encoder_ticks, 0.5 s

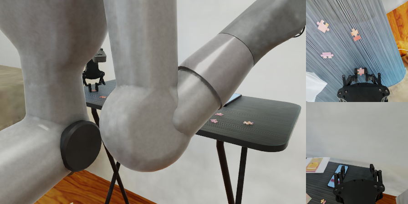R joints -5 8 34 -127 -2 49 52, 459 -315 232, 92 28 -26, 29 -96 -2, 70. L joints -83 64 106 -104 3 12 -69, 356 295 15, 0 0 -100, -89 46 0, 18. Camera -292 -451 238, 78 56 -28, 58 -82 0
1996,2137,2438,605,2029,2602,2644,70,1099,2774,3253,860,2083,2189,1265,18

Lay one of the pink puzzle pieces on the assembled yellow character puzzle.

1996,2137,2438,605,2029,2602,2644,70,1070,2765,3275,847,2076,2199,1265,12
